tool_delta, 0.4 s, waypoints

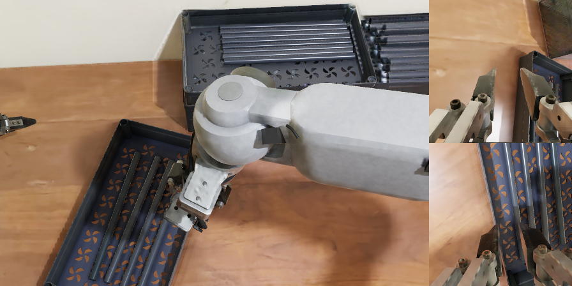R -45 758 320, -23 97 6, -91 -24 35, 23. L -331 749 474, 54 66 53, 81 -57 -12, 26. Camera 880, 0 86 50, 100 0 0

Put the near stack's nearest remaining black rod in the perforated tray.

R500453467491501508502 L500500500500499500499
